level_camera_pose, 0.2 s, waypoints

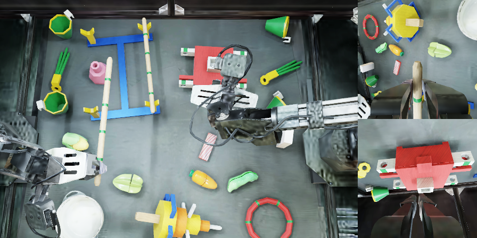R 111 784 305, 8 70 71, -99 -5 15, 2. L -165 688 74, 51 86 -4, -86 51 4, 9. Camera 908, 0 97 26, 100 0 0
R528696326508570571401495515002 L459672269551586496414551504009

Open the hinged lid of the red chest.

R524697319505560580401496509002 L458676269548588497412548505000
